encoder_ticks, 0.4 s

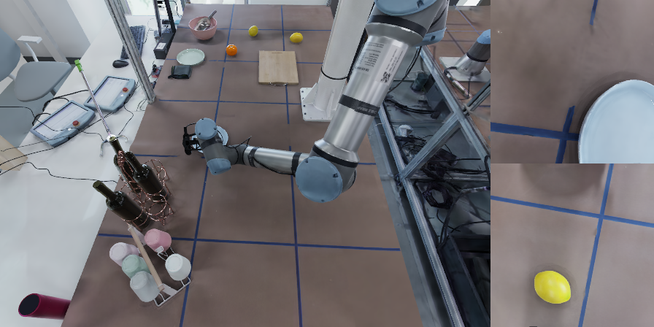R joints 91 -96 103 -98 136 -10, 447 -786 244, -1 4 -100, 17 -98 -4, 88. L joints -56 -110 -71 -149 -133 -78, 591 400 72, 12 -39 -91, 21 -89 40, 88. Camera 383 1102 1001, 4 -56 -83, -100 -5 -1
3078,958,3223,933,3601,1929,88,1412,796,1239,348,534,1160,88

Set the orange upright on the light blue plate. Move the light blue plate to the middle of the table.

3078,958,3223,933,3601,1929,88,1427,787,1250,323,537,1129,88
